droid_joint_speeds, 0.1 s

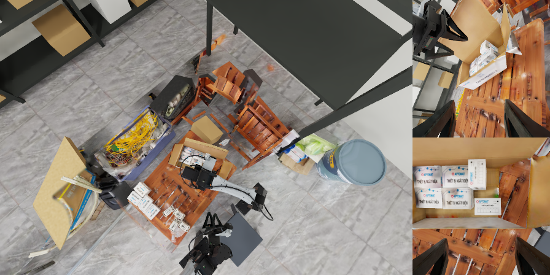R joints 27 99 98 -84 16 90, 313 -122 194, 19 -21 -96, -89 -45 -8, 70. L joints -92 37 26 -17 -50 32, 120 2 197, 74 -60 -31, -56 -30 -77, 50. Camera 252 -73 1255, 18 -17 -97, -68 -73 0

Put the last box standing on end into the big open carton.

done
